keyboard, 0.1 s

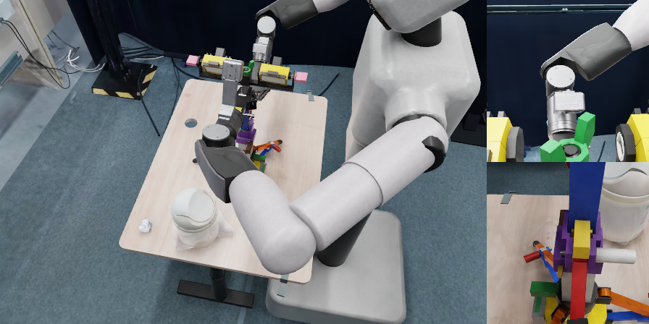R 36 885 890, -16 50 -85, -98 0 19, 0. L 6 719 773, 23 27 94, 97 -1 -23, 18. Camera 1121, 0 80 60, 100 0 0

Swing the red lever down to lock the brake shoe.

L> r1 x11
